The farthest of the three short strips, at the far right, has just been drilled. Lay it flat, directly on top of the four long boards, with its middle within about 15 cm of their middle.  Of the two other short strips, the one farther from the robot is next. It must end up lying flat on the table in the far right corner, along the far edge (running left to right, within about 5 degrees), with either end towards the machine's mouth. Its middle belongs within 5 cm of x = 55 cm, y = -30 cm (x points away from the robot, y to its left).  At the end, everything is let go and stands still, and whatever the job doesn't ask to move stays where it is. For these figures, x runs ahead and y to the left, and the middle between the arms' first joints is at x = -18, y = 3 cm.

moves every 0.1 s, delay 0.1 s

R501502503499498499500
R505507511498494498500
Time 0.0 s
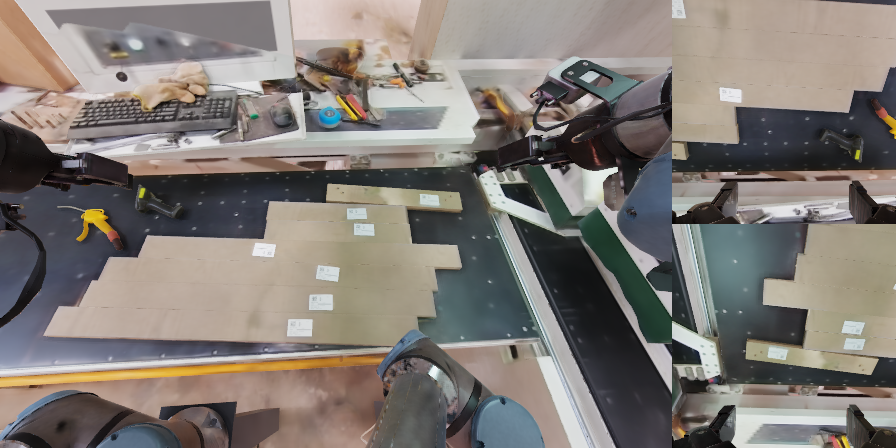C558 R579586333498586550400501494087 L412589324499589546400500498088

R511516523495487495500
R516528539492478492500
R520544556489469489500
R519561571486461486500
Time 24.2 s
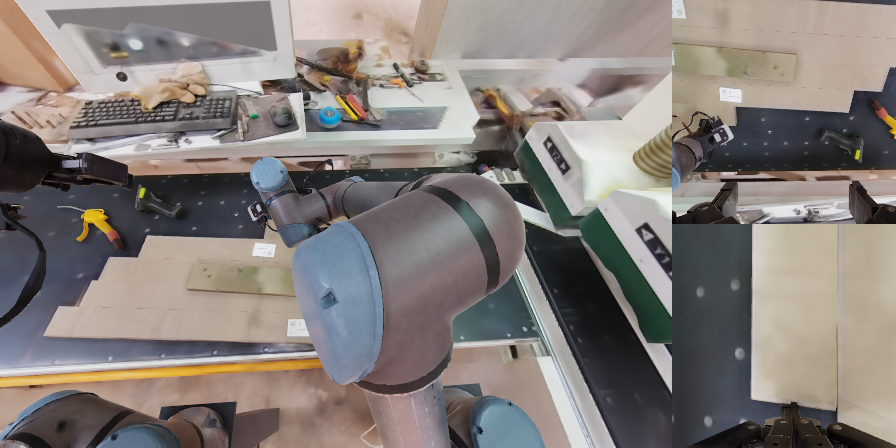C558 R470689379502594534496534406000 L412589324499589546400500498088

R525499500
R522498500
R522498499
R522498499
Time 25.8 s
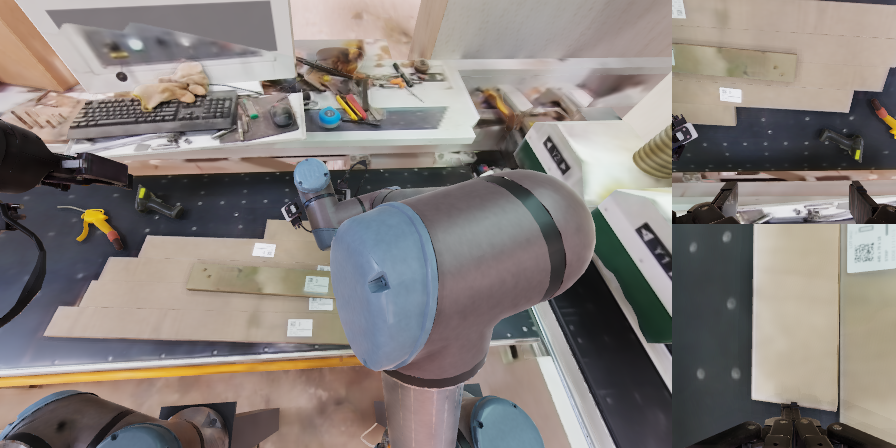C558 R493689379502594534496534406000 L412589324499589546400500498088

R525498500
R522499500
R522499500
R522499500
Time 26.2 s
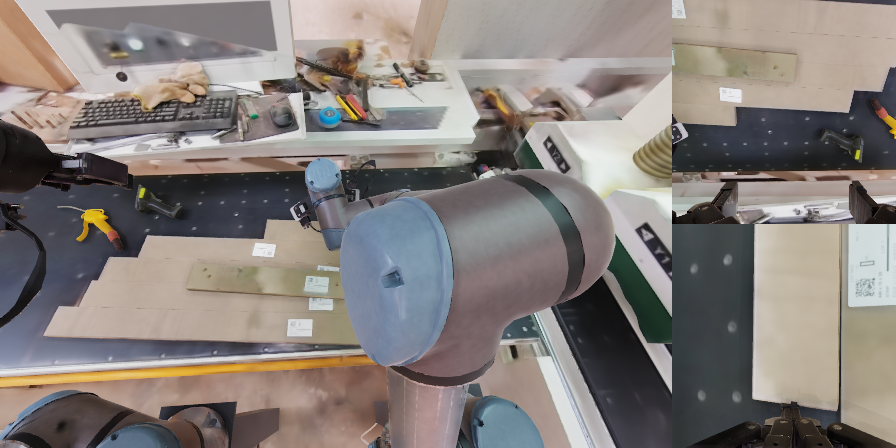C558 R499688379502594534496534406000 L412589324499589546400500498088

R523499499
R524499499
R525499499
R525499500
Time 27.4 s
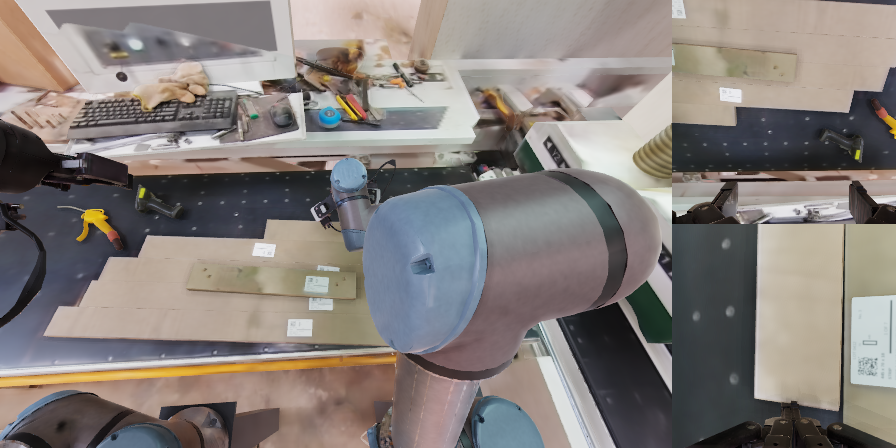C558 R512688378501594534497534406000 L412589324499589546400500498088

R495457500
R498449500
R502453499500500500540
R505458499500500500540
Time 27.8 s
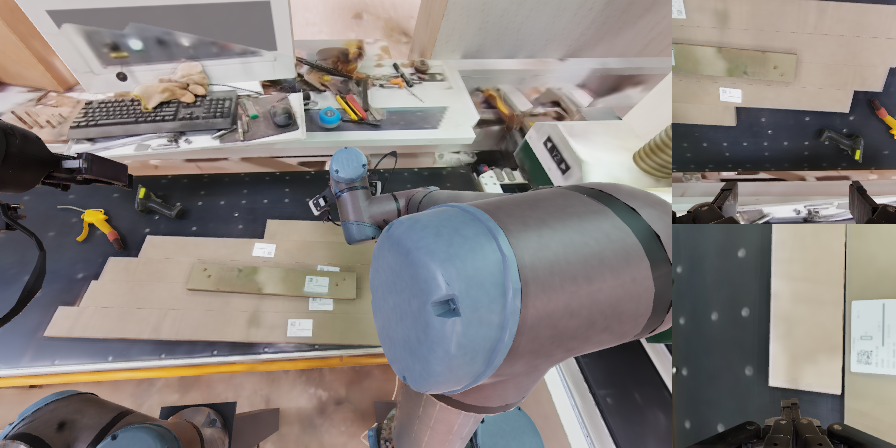C558 R511679378501594534497534406000 L412589324499589546400500498088

R505471499500500500540
R504481500500500500540
R501490500500500500540
R500494500500500500540
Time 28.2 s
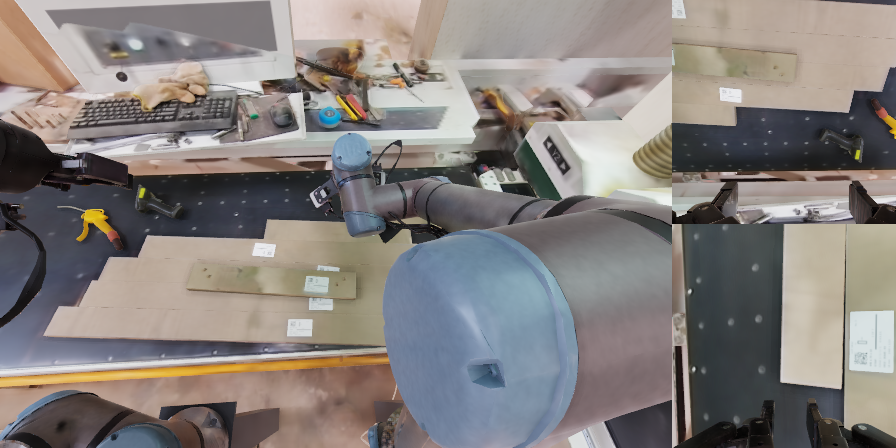C558 R512671378501594534497534406034 L412589324499589546400500498088

R499497500500500500540
R499498500500500500540
R499499500500500500536
R499499500500500500521
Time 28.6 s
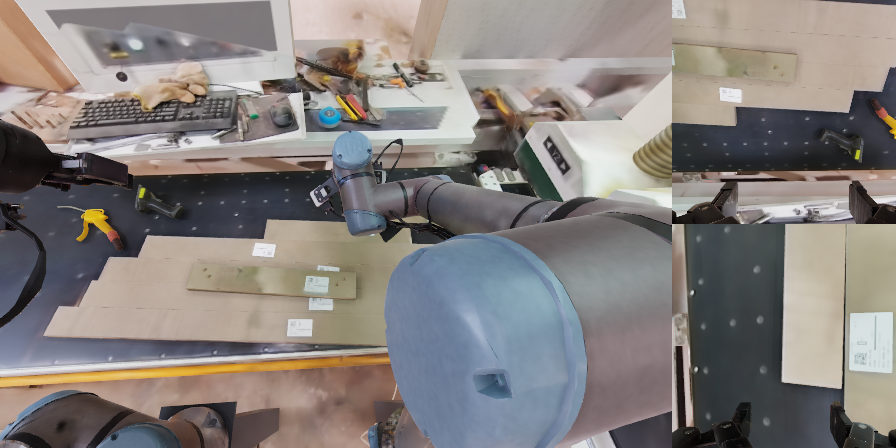C558 R512670378501594534497534406072 L412589324499589546400500498088

R499500500500500500509
R499500500500500500507
hold
hold
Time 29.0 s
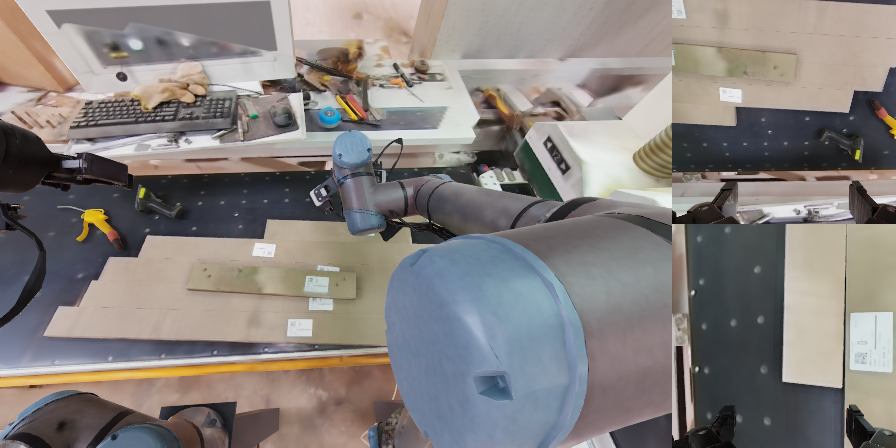C558 R512670378501594534497534406087 L412589324499589546400500498088

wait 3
R514502503498500499500
R549506507492500497500
R596510509484500496500
R640512505476501497500
R621509502479501498500
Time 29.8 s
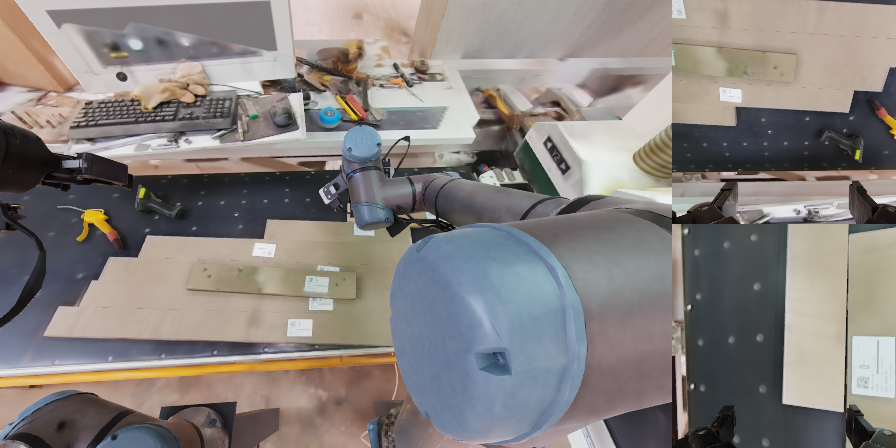C558 R522671380503596528497528404087 L412589324499589546400500498088

R634507491477501502500
R628504482478501505500
R599502483483500505500
R580500482487500505500
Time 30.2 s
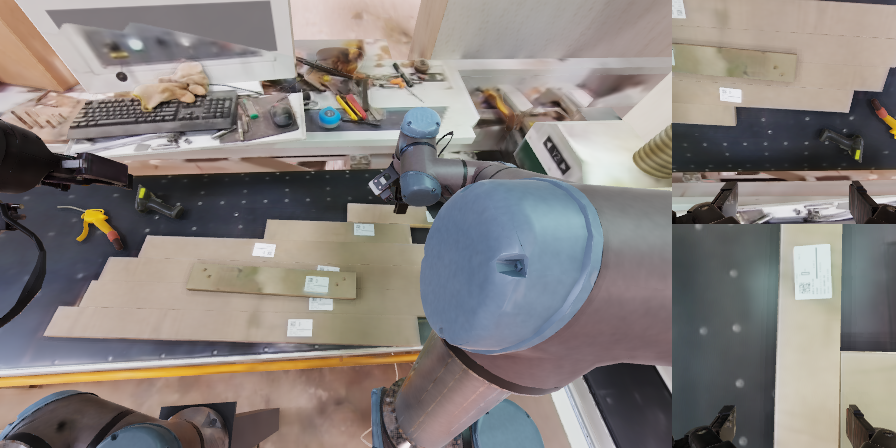C558 R554674378504600509497509400087 L412589324499589546400500498088

R550499487492500503500
R530499492495500502500
R516499496
R508499498
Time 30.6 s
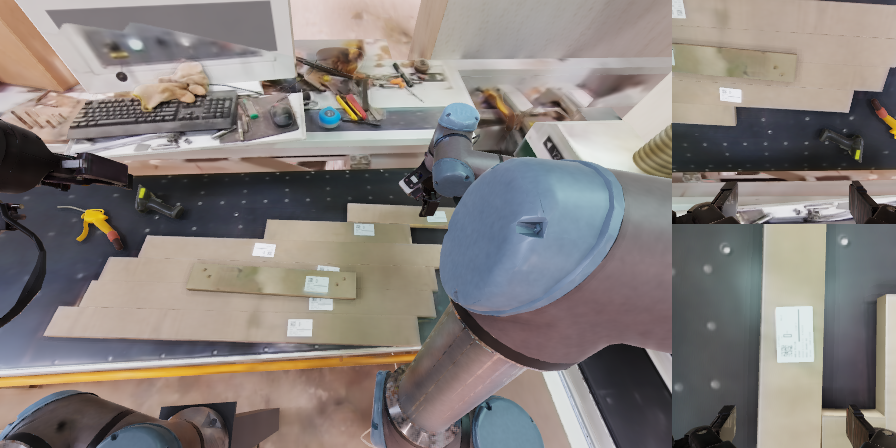C558 R569674375500600501497501400087 L412589324499589546400500498088

R504499499
R503499500
hold
hold
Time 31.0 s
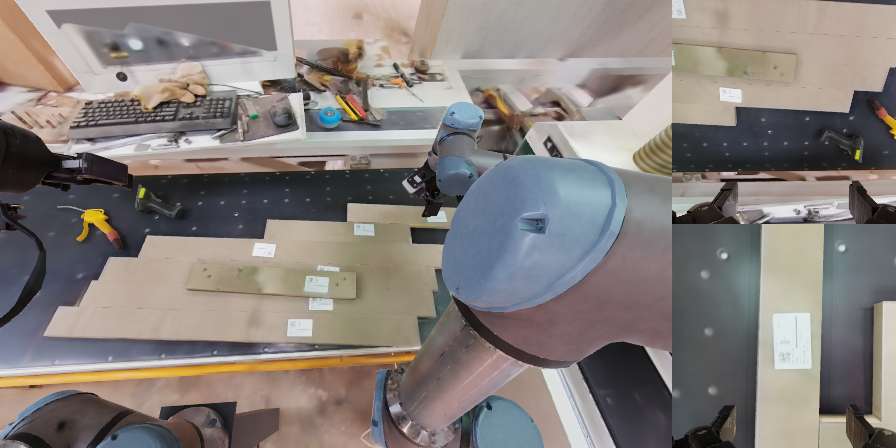C558 R570674375500600500497500400087 L412589324499589546400500498088

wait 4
R499506500
R499512500
R499518500500501500500
R499524498
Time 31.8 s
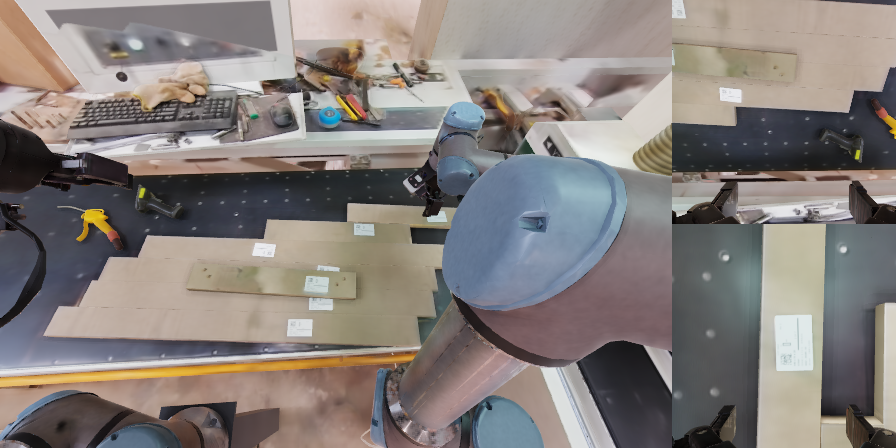C558 R570674375500600500497500400087 L412589324499589546400500498088

R499522499
R499523499
R499523499500501500500
R499525499
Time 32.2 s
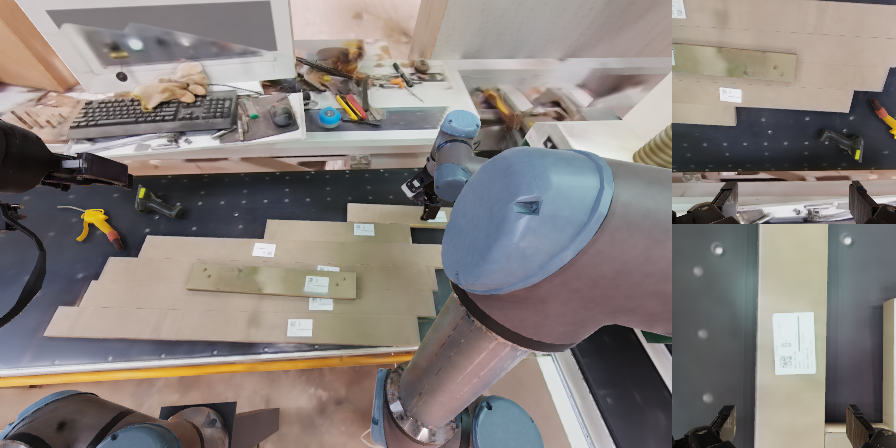C558 R570679375500600500496500400087 L412589324499589546400500498088

R499525499
R499523499
R499519498
R499516498
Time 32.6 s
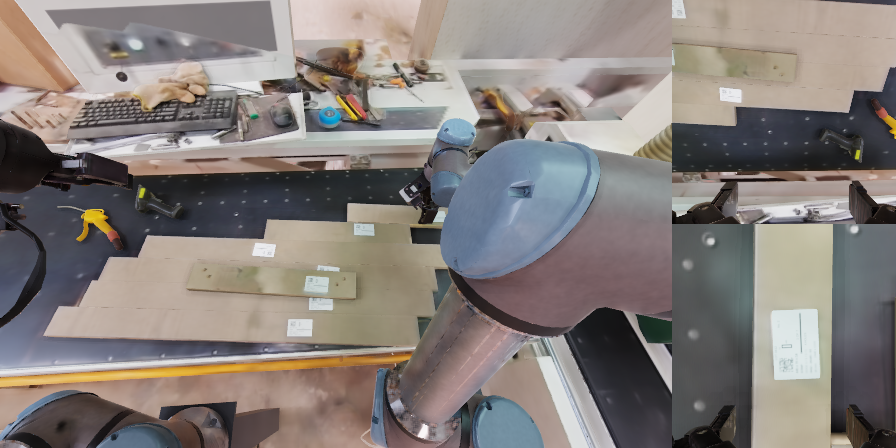C558 R570685375500600500495500400087 L412589324499589546400500498088

R499513498
R499512499
R499511499
R499511499
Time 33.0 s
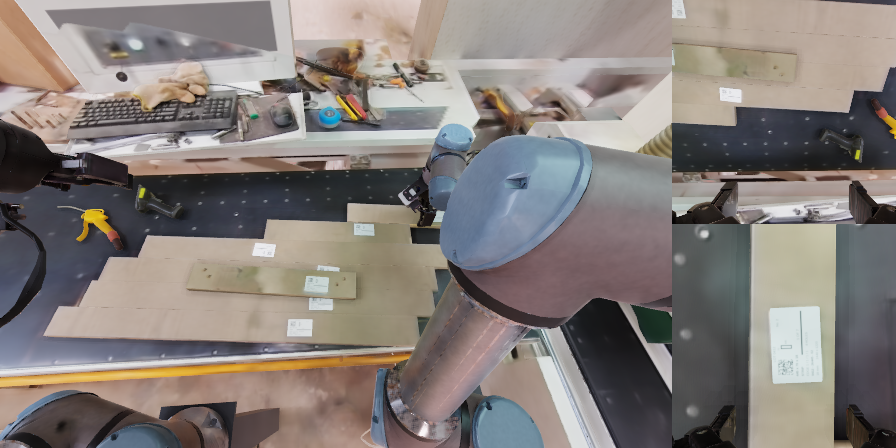C558 R570688375500600500495500400087 L412589324499589546400500498088

R499510499
R499510499
R499508499
R499506499
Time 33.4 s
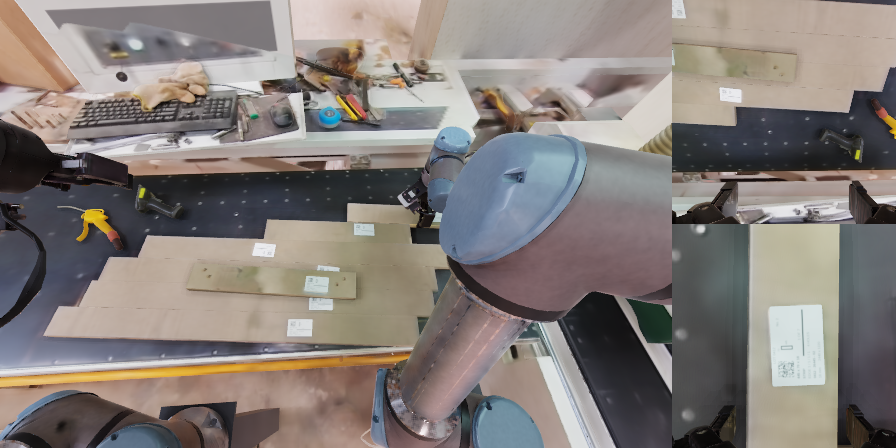C558 R570690375500600500495500400087 L412589324499589546400500498088

R499504499500501500460
R499503499500501500460
R499502499500501500460
hold
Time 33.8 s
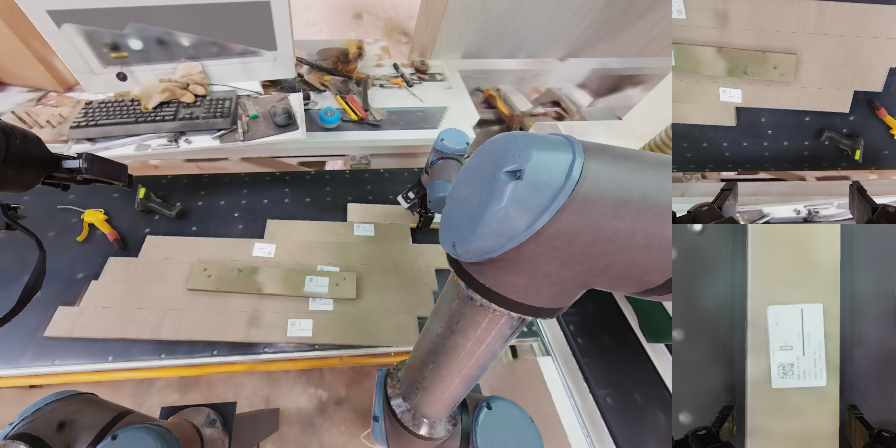C558 R570691375500600500494500400080 L412589324499589546400500498088

R499500499500500500460
R499500499499500500460
R500498499499500500460
R500496499499500500460
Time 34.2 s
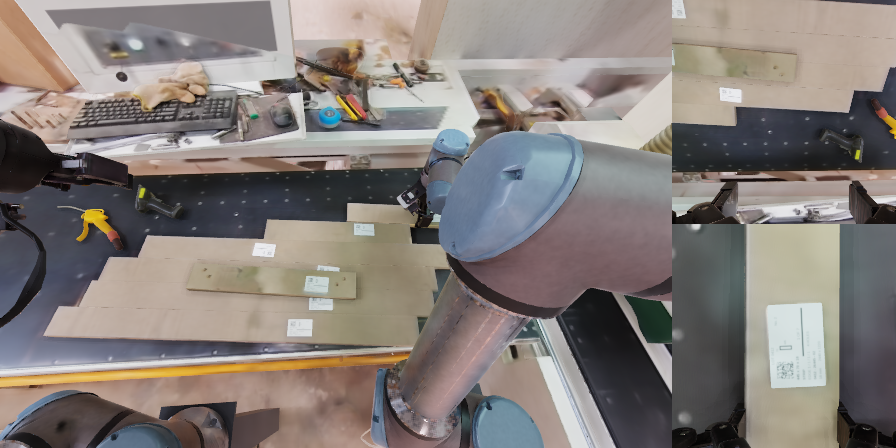C558 R570691375500600500494500400069 L412589324499589546400500498088

R500490499
R500485500
R501479501
R501475502
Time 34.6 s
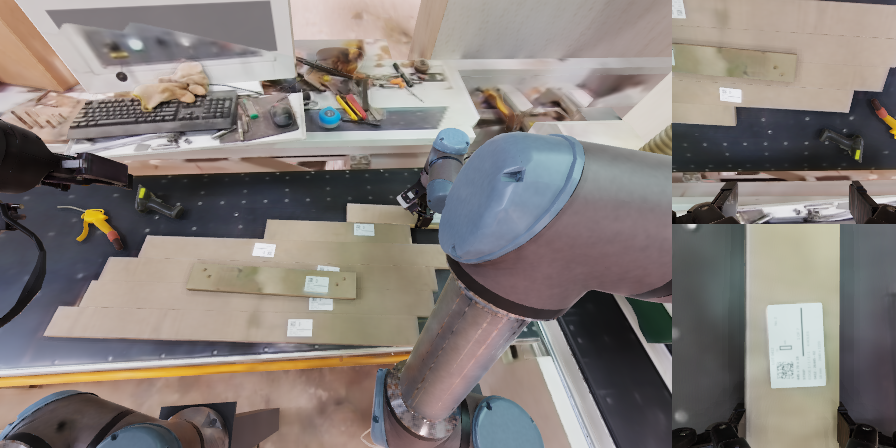C558 R570690374500600499494499400069 L412589324499589546400500498088

R501478502
R501480501
R501486501
R501490501
